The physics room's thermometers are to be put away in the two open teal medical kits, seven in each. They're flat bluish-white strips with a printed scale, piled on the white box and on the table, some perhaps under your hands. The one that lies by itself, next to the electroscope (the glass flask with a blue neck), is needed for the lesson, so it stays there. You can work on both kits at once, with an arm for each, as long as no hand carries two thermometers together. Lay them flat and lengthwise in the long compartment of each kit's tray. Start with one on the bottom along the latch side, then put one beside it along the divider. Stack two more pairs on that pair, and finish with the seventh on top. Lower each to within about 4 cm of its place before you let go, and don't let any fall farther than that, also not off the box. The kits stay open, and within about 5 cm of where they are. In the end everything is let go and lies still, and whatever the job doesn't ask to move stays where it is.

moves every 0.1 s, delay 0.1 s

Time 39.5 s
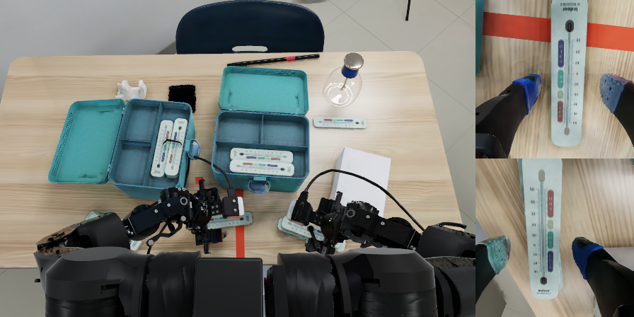C568 R545709288476597509536500593054e591624257 L495716295542590504511500401054e435643265

R500500502501501500464 L500501500501500500464
R501500502501500499478 L500501500500500500477
R500500500500500500489 L499500500500500500489
R500499501500500500489 L499500501500500500489
R500500501500500500489 L499500501500499500489
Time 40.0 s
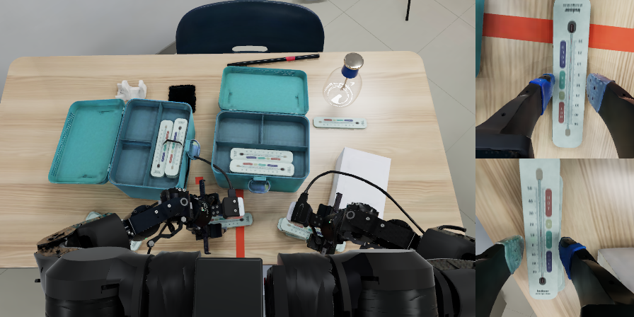C568 R545710288476597509536500593030e591624256 L495716295543590505511500401030e435642264

R500491501 L498485498500494500490
R500482501500499499490 L497470495500490501490
R498472504501497500490 L496461493500486500490
R497467507502496499490 L493460494500483500490e484492480
R495464511502496499490 L491460495499482501490e487493481
R492464511501495500490 L491461496498482501490
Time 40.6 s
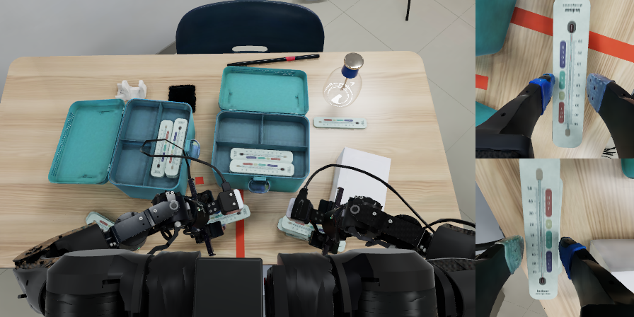C568 R544699288478597508532500595030e593620256 L493701294539591515534501406030e429640259

R491466516502495500490 L490461501499483500490
R489468519502495499490 L488462506500483500490
R487471523503495499490 L484465512500482501490
R483473526503494500490 L483467516500482501490
R481479527502495501490 L482472522501483501490
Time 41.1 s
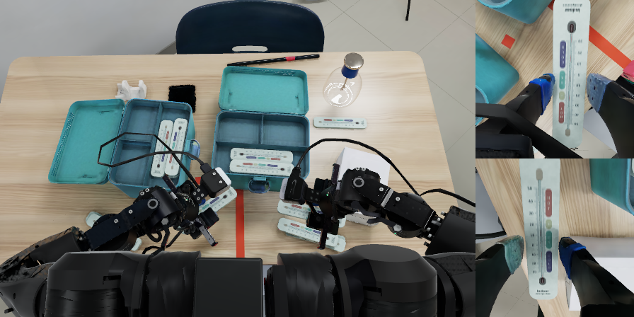C568 R541685295481598506525499597030e592619260 L487683296531592524564499423030e425636256

R481483529502495500490 L481475527502484501490
R489490520502497500490 L486484519502490501490
R487492521502497500490 L486489521502489500490
R486494524500497499490 L482491525500485500490
R486494521501497501490 L485493523501489501490e497492512
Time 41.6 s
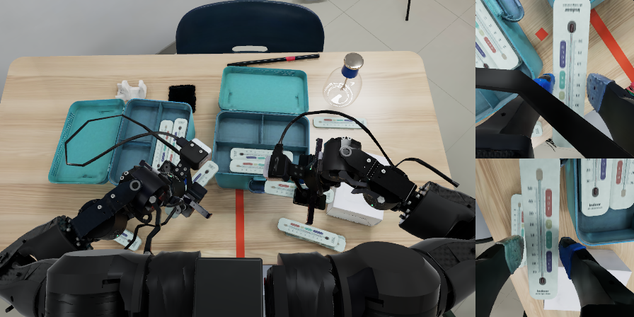C568 R533679306482598506518497598030e587625270 L479675306523592532581500441030e424634258

R487498520501497500490 L486496524501489501490e498493513
R485500524500496499490e486495527 L481499528500486502490
R487499519e491490524 L485498524501488501490
R489502520501497499490 L488501523501488500490
R485506522500496499490 L485506526500485500490
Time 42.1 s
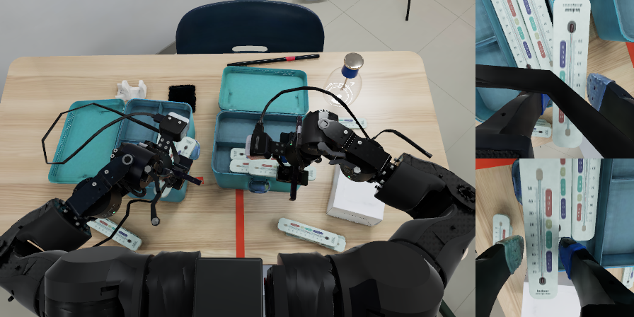C568 R526678316482598506513496599030e579625281 L471675318513593536592502460030e424633263

R487503519 L488504521500489500490
R490504517501498500507 L490504520501490500507e503499509
R491506517501498499500e488496514 L489507520501489500500e504500509
R491506516500498499500e488495514 L489508519501490501500
R493503511 L495505513501493500500
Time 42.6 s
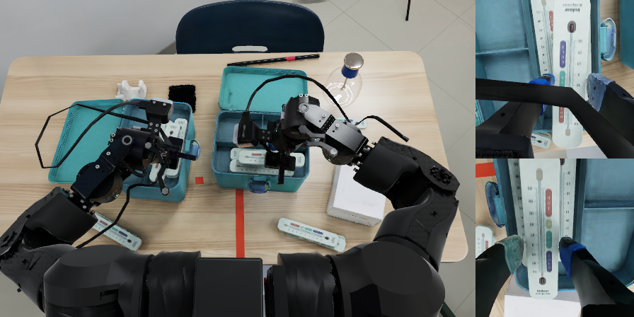C568 R521681324483598505509496600030e572626287 L464679327505593537598503481030e427634267

R496502508 L497505510500496500500
R496502506 L496506509
R496501506 L496505509501499500500
R497501505 L497504507
R498501505 L498503506501499499500
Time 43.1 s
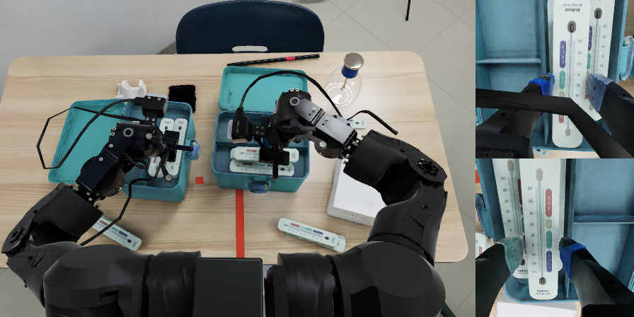C568 R518683327483598504508497600030e569626290 L461682332502593537599503487031e428635268

R498501505 L497503506500498499500
R497500505 L498503505
R497500504 L498502506501498500500
R498499503 L500500505
R499499502 L501499503
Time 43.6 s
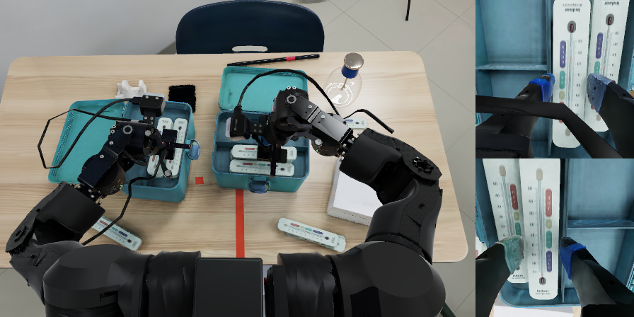C568 R518684328483598504508497600030e567626291 L459685333501593537599503489031e429636269

R499499502 L501498502
R499499502 L500498502
R499498502 L500498502
L501498502
L501498502
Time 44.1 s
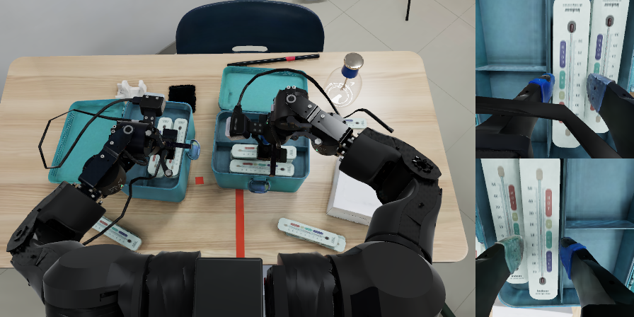C568 R517684329483598505508497600030e567626291 L459685334501593537599503489031e429636269

L501499501
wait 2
L499500499
L499500498499499500500
L499500498
hold
